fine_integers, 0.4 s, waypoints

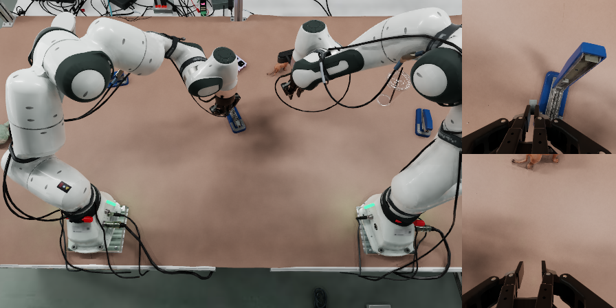R 459 -224 91, -1 -1 -100, 32 -95 0, 32. L 386 57 66, 3 0 -100, 55 -84 1, 10. Camera -286 19 1137, 42 1 -91, 1 -100 -1
45880,-22384,9101,30959,5051,-98,3216,38583,5737,6575,30033,8976,444,1043

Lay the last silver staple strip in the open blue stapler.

45863,-22401,9118,30958,5051,-101,3229,38481,2098,7250,30665,6331,-802,0
